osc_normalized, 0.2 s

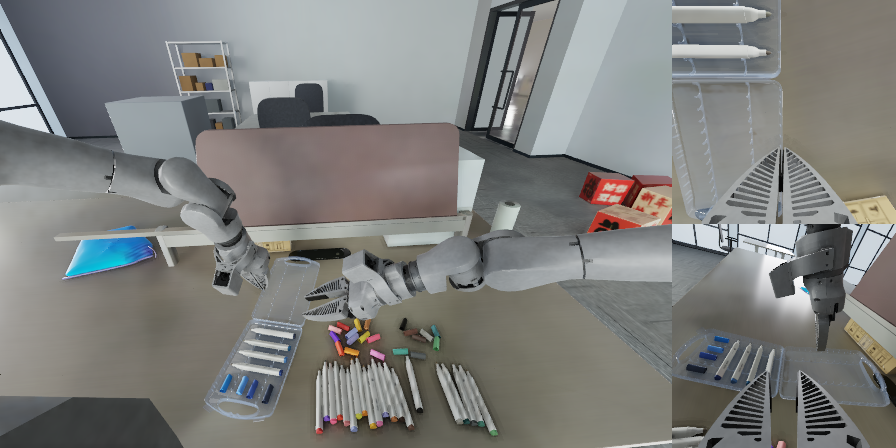R 200 94 99, 20 83 -52, 97 -8 23, 35. L 328 241 45, 39 -6 -92, 18 98 1, 2. Base. Camera -241 25 568, 87 2 -50, 1 -100 -1

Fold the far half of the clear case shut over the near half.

[0.165, -0.082, -0.009, 0.178, 0.330, -0.249, 0.40, -0.017, 0.001, 0.050, -0.016, -0.130, 0.001, 1.00, 0.000, 0.000, 0.000]
